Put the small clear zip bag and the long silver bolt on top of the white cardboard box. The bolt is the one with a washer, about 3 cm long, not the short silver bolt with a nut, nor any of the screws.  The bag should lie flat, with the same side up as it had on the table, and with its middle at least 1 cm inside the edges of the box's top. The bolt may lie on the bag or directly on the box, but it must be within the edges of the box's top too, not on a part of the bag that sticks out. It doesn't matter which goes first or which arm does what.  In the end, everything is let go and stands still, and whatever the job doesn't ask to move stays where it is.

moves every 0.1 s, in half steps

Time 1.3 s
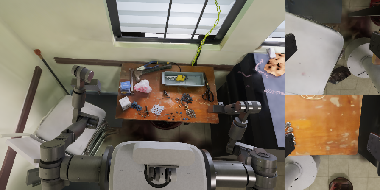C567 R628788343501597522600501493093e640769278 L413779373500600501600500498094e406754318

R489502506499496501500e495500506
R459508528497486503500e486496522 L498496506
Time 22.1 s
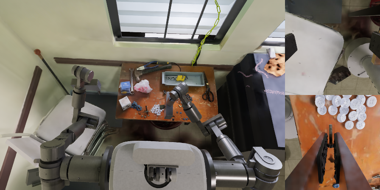C567 R542804348496600502511498599007e600759305 L413779373500600501600500498094e406754318

R422486527506524511500e466480518
R413482529508528512500e460476521
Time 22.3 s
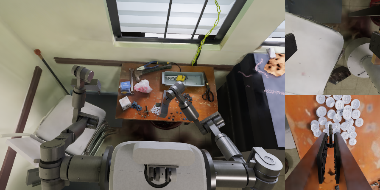C567 R534803351492600505521497598007e597757307 L413779373500600501600500498094e406754318

R404478527506532514500e457472521
R400476526505532515500e455470521
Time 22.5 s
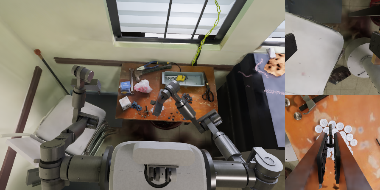C567 R523800354488599509534496594007e592754310 L413779373500600501600500498094e406754318

R394472523504532517500e452468518
R395470522504534517500e452466518
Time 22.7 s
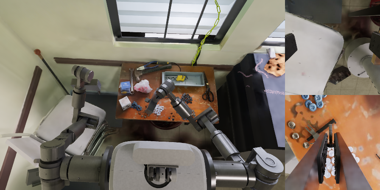C567 R512798356483598512547497588007e587750312 L413779373500600501600500498094e406754318

R395470519503536518500e453466517
R399470515503534518500e456466514
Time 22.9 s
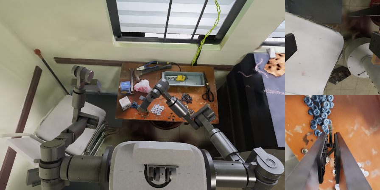C567 R503795358480597515557499582007e583748313 L413779373500600501600500498094e406754318

R404470511501532517500e457466513
R410472511500530518500e458466508
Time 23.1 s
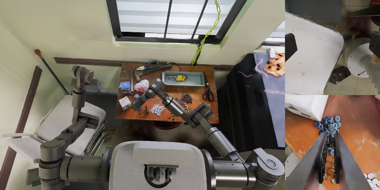C567 R490792360474595519569505572007e577743315 L413779373500600501600500498094e406754318

R418474508498528517500e462470507
R429476504498526514500e466472505
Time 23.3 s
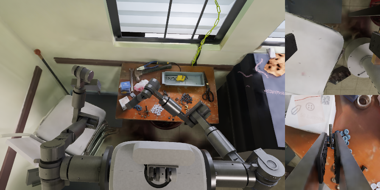C567 R484790360471594520575509566007e574741315 L413779373500600501600500498094e406754318

R439478502499520513500e470476503
R451482502499516510500e477480501
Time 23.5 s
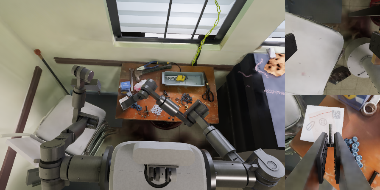C567 R476787361468592523580513558007e570738316 L413779373500600501600500498094e406754318

R465488501499512507500e483486501
R479492500499506504500e492492501
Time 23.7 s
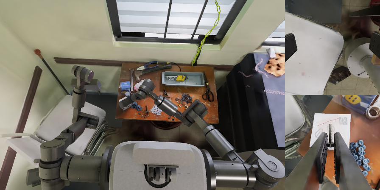C567 R472786361467591524582516555007e569736316 L413779373500600501600500498094e406754318

R493498499e497498500
hold
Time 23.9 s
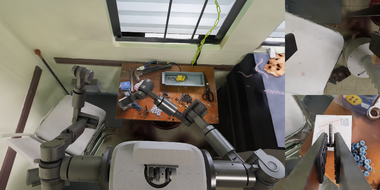C567 R472785361467591524582516555007e568736316 L413779373500600501600500498094e406754318

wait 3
R496508502
R493516502
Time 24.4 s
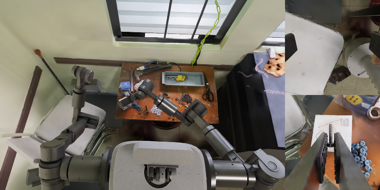C567 R472787361467591524582516555007e568736316 L413779373500600501600500498094e406754318

R492520501
R492520501
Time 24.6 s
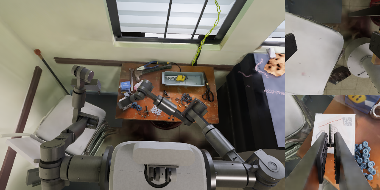C567 R470789361467591524582516554007e569735317 L413779373500600501600500498094e406754318

R494518500
R496514502
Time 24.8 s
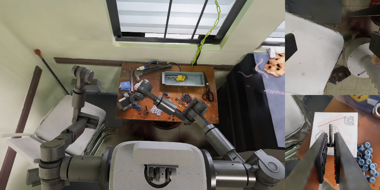C567 R470791361467591524582516555007e569735318 L413779373500600501600500498094e406754318

R499510501
R500506500
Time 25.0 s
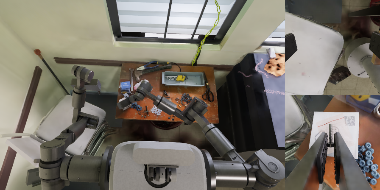C567 R470792361467591524582516555007e569734318 L413779373500600501600500498094e406754318

R500502500500500500514
R500500500500500500511
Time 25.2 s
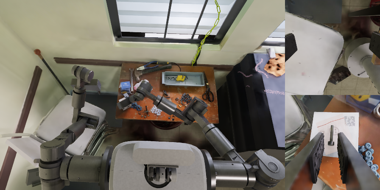C567 R470792361467591524582516555017e569734318 L413779373500600501600500498094e406754318

hold
hold
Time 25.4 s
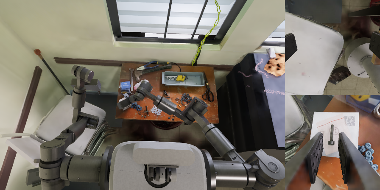C567 R470792361467591524582516555018e569734318 L413779373500600501600500498094e406754318

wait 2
R500494500
R500486500
R500480500
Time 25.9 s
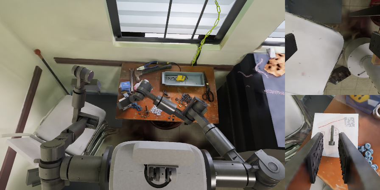C567 R470790361467591524582516555018e569733319 L413779373500600501600500498094e406754318

R500474500
R501472501
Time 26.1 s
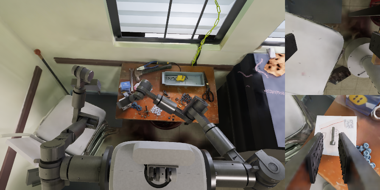C567 R470788361467591524582516555018e569732320 L413779373500600501600500498094e406754318

R501472501
R506474500
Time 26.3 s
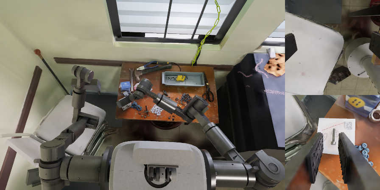C567 R470785361467591524582516555018e569731320 L413779373500600501600500498094e406754318

R508474499
R511474502e495514488
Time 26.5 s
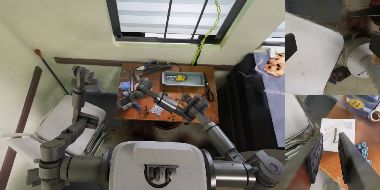C567 R470781361466591524582516555018e569731320 L413779373500600501600500498094e406754318

R513476501e493518483
R507488498
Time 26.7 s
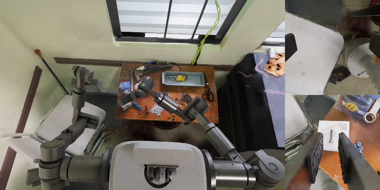C567 R472779362467591525582515555018e569732319 L413779373500600501600500498094e406754318

hold
hold
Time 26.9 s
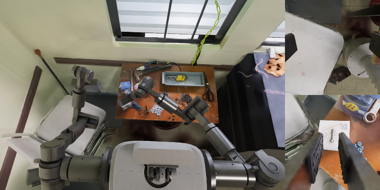C567 R472779361466591524582516555018e569732319 L413779373500600501600500498094e406754318

hold
hold
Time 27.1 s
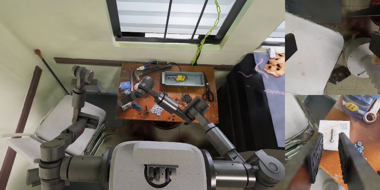C567 R472779361466591524582516555018e569732319 L413779373500600501600500498094e406754318

hold
hold
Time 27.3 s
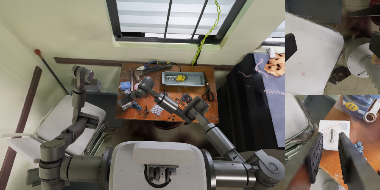C567 R472779361466591524582516555018e569732319 L413779373500600501600500498094e406754318

hold
hold
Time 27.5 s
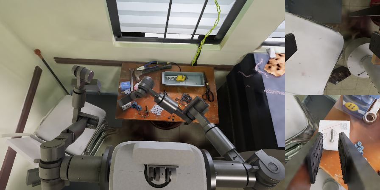C567 R472779361466591524582516555018e569732319 L413779373500600501600500498094e406754318

hold
hold
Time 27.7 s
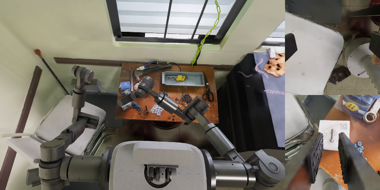C567 R472779361466591524582516555018e569732319 L413779373500600501600500498094e406754318

hold
hold
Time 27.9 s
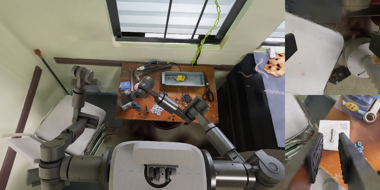C567 R472779361466591524582516555018e569732319 L413779373500600501600500498094e406754318

done
